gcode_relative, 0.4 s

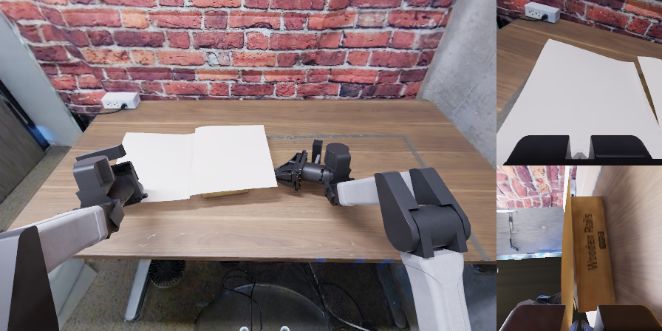R 511 -6 69, 38 92 -12, -6 -10 -99, 3. L 451 349 85, 88 11 -46, 20 -97 16, 0. Camera 28 47 610, 70 1 -72, 1 -100 -1

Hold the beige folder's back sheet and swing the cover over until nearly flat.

T1 G91 G1 X0.0 Y0.0 Z0.0 A0.0 B0.0 C0.0 S0.0
T2 G91 G1 X-1.8 Y-0.1 Z1.4
